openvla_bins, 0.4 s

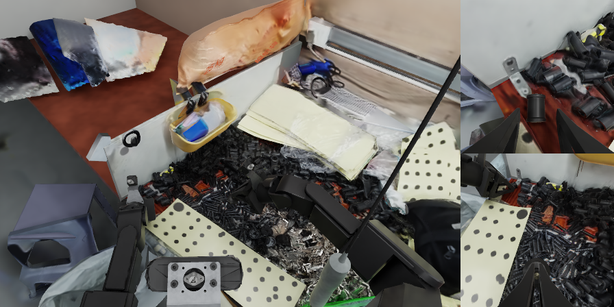R 17 116 906, -76 13 64, 44 -63 64, 5. L -282 157 999, -15 -10 98, 98 -11 14, 39. Camera 855, 3 -70 -71

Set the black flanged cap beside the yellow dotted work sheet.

128 128 128 128 128 128 0 170 121 85 142 165 172 124
